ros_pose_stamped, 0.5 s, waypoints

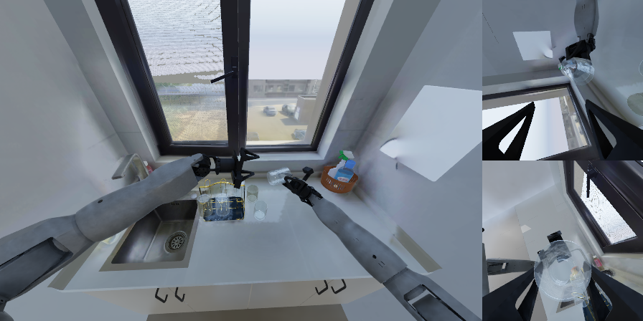R 606 -131 267, 11 79 60, 89 18 -41, 66. L 596 4 334, 23 -96 -18, 0 19 -98, 84. Base. Camera 152 60 674, 82 0 -58, 0 -100 0
right_pose: {position: {x: 0.6056, y: -0.1315, z: 0.2666}, orientation: {x: -0.404, y: -0.191, z: -0.495, w: 0.745}}
right_gripper: {position: 0.0658}
left_pose: {position: {x: 0.5965, y: 0.0038, z: 0.3341}, orientation: {x: -0.074, y: 0.765, z: -0.634, w: 0.091}}
left_gripper: {position: 0.0844}
base: {forward: 0.0000, left: 0.0000, turn_left: 0.000}

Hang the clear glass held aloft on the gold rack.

right_pose: {position: {x: 0.6110, y: -0.1021, z: 0.2918}, orientation: {x: -0.335, y: -0.070, z: -0.493, w: 0.800}}
right_gripper: {position: 0.0555}
left_pose: {position: {x: 0.5968, y: 0.0040, z: 0.3350}, orientation: {x: -0.074, y: 0.765, z: -0.634, w: 0.091}}
left_gripper: {position: 0.0845}
base: {forward: -0.0001, left: 0.0000, turn_left: 0.000}
